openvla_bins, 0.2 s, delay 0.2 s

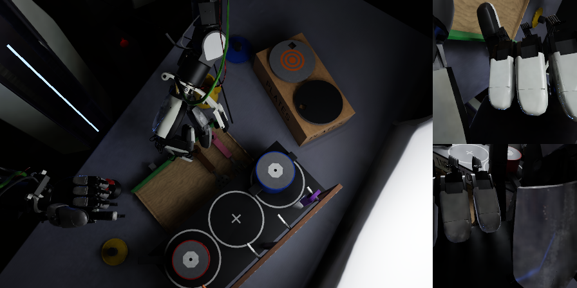R -204 125 609, 53 58 -61, -75 -2 -67, 31, tips 45 99 69, 47 43 74, 22 74 7, 36 73 -8, 46 74 -26. L -44 15 807, 12 41 90, -75 64 -19, 28, tips 47 -95 65, 47 -40 69, 24 -71 8, 36 -69 -6, 50 -67 -21. Camera 833, 0 -28 -96

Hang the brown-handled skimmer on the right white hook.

128 128 128 128 128 128 76 128 128 128 128 128 128 128 128 128 128 128 128 128 128 128 133 136 140 128 128 128 66 128 128 128 128 128 128 128 128 128 128 128 128 128 128 128
